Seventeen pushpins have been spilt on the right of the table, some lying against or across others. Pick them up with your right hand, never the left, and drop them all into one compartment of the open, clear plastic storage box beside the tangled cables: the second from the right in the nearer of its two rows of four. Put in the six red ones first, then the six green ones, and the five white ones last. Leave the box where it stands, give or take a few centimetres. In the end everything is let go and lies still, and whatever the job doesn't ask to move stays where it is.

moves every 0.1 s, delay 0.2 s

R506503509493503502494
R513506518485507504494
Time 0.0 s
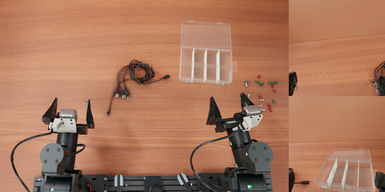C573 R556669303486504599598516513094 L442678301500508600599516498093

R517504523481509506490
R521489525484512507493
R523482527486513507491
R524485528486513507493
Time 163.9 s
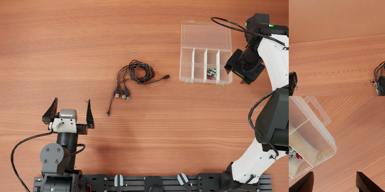C573 R576698330500600493573495432050 L442678301500508600599516498093

R504486498503501500500
R504486498504502500500
R504486498504502500500
R504488498503502500500
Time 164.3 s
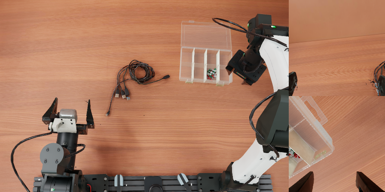C573 R576698329500600493574495433050 L442678301500508600599516498093

R502494499
hold
hold
hold
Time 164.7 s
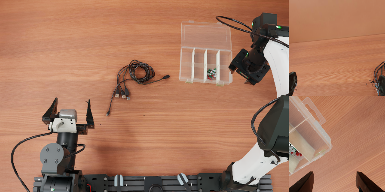C573 R577694329501600496573497432050 L442678301500508600599516498093

hold
hold
hold
hold
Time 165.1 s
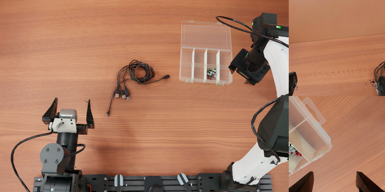C573 R577694329501600496573497432050 L442678301500508600599516498093

hold
hold
hold
hold
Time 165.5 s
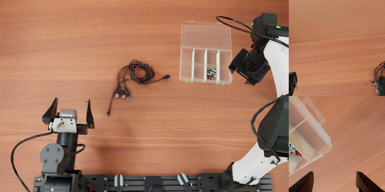C573 R577694329501600496573497431050 L442678301500508600599516498093

hold
hold
hold
hold
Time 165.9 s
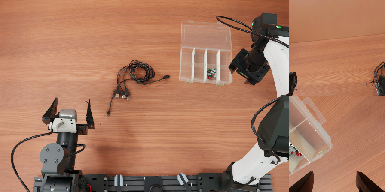C573 R577694329501600496573497431050 L442678301500508600599516498093

done
